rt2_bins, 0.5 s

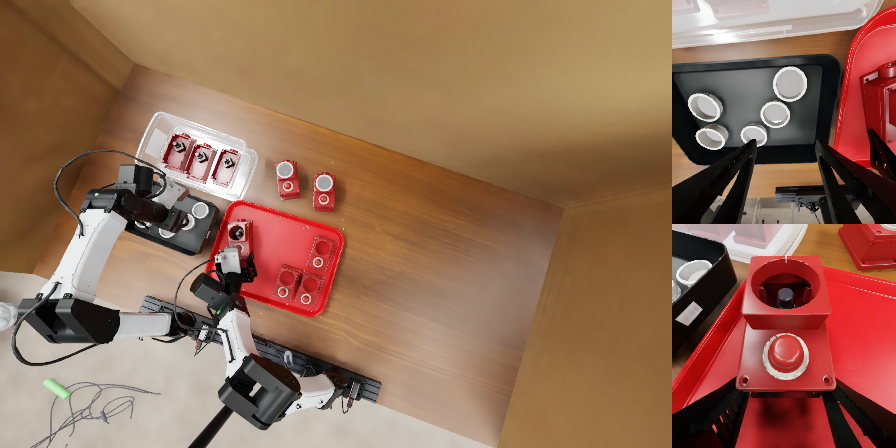R 258 163 24, 67 26 -70, 37 -93 0, 67. L 304 361 109, -1 0 -100, -7 -100 0, 62. Camera 365 -132 944, 10 4 -99, 34 -94 0

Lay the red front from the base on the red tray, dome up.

0 128 128 128 128 128 128 185 138 80 125 126 135 158 30
